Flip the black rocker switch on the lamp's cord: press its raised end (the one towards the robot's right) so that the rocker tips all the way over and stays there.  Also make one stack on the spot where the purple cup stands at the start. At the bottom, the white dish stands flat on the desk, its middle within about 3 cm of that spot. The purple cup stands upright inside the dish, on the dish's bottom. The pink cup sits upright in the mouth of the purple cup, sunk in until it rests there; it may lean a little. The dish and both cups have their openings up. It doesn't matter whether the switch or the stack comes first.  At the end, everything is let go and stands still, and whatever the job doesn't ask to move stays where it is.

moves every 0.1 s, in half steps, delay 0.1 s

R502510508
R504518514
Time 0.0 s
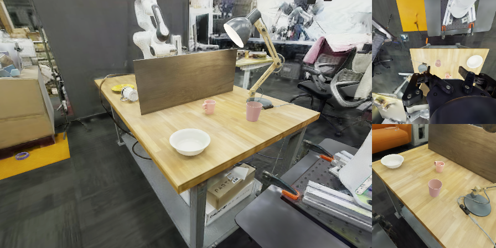C528 R603489414505599512415511448088e640437294

R509544536500504502491
R515566558502506504491
R524600587502508504483
R533622605500510502490
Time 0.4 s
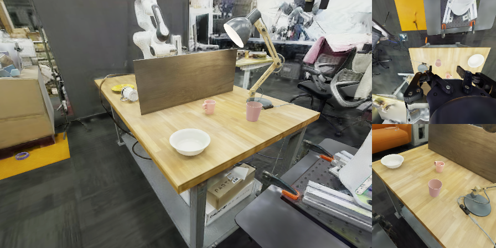C528 R603494418504599512414509449077e639436297

R537638617500512502482
R539644623500512502490
R541646625500512502482
R541646625500510502490
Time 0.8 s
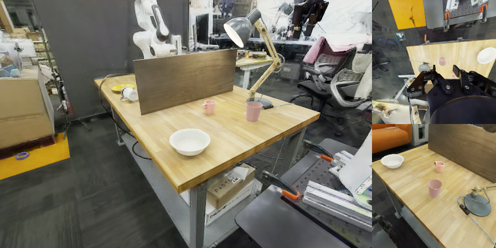C528 R607514434501599512411506455057e635430310

R541644627500510502481
R537644627498510504489
R535642633498510504481
R533640639500508502490
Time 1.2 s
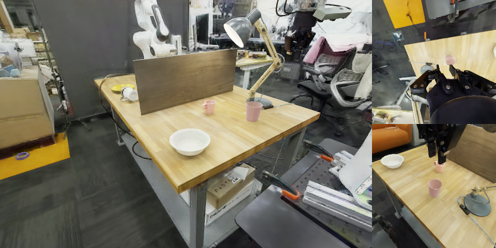C528 R613535449499599512408504461036e626426331

R533642643500508500483
R535644645500508500491
R535648643500508500484
R537650641500508500491
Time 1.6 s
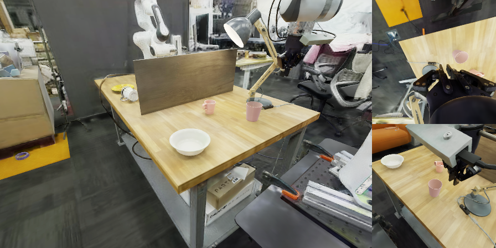C528 R616556465496599512406500467017e615430356

R533646629502506498485
R527640615502504500492
R518620592502502500493
R510602574
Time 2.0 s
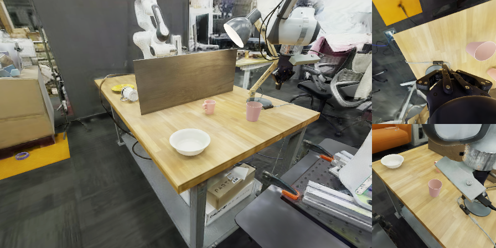C528 R620577479497599511404500471001e606442379

R507570556
R501546544
R499522534
R499506528504498504500
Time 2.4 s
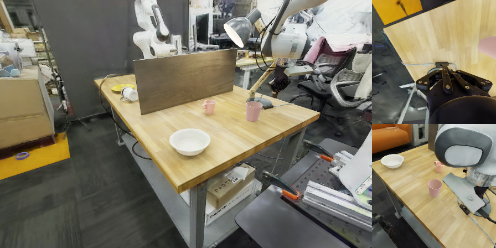C528 R621589485498599510404501472001e604451389

R499498522504498504500
R500496520504498504500
R500496516
R500498514
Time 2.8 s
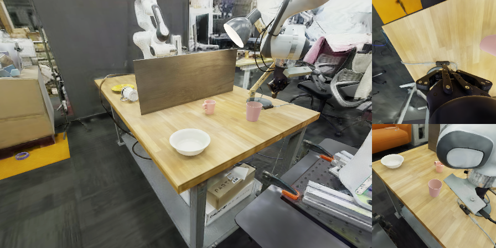C528 R621589486498599511404501472001e604452390

R500498512
R500500508
R500502504
hold
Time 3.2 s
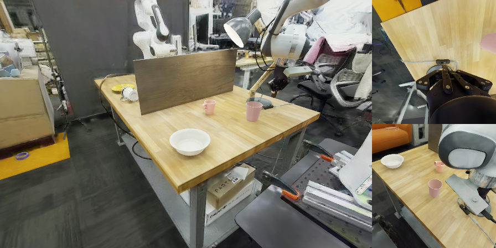C528 R622589488496599512404500471001e605452390

hold
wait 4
R502512502
R502526504
R502548508
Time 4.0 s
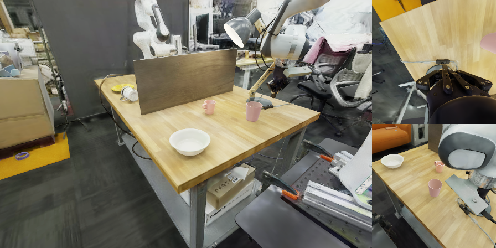C528 R621590488496599512404500471000e605453391

R504564512
R504560514
R506550514
R504532512
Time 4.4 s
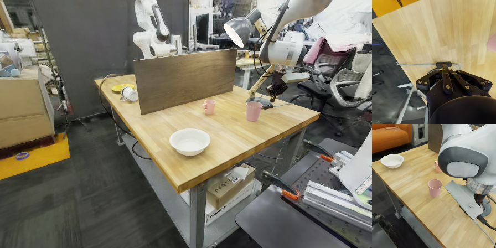C528 R621597488496599512404500471000e605457394

R502520512
R500512510
R500510508
R500510506
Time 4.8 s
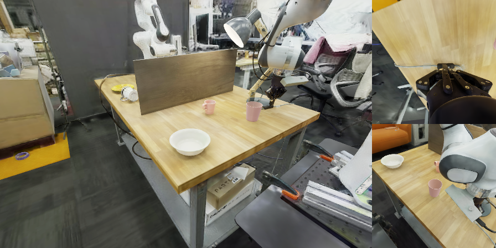C528 R622601489496599512404500471000e605460397

R500512504
R500514504
R500516504
R498514504
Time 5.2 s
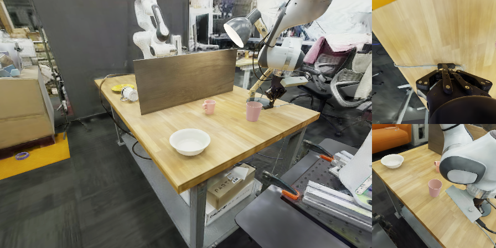C528 R622602490496599512404500471000e606460397

R498512502
R498512502
R498512502
R498512502
R498512500
R498512500
R498512500
R498512500
R498512500
R498512500
R498512500
R498512498
R498502496
R500492492
R494462482
R489432472
R465396455500500498514
R442364437
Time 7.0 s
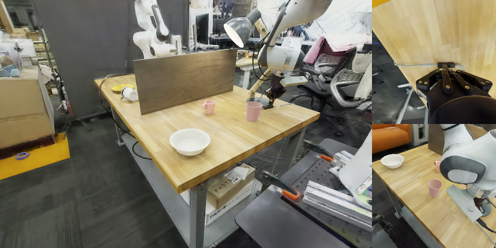C528 R621600491496599513404500470002e605459396

R414364404494498498518
R393376373488494498508
R384408349482490498528
R384434335478488495521
